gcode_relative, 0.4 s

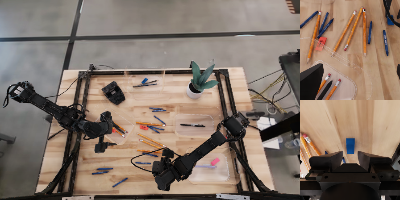R -238 -28 28, 7 42 -91, -98 18 0, 34. L -94 185 177, -6 -68 -73, -100 5 3, 79. Camera -307 7 1033, 42 1 -91, -1 -100 -2

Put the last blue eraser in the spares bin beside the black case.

T1 G91 G1 X0.3 Y0.3 Z-10.2 A0.0 B0.0 C0.0 S35.4
T2 G91 G1 X0.0 Y0.0 Z0.0 A0.0 B0.0 C0.0 S79.4
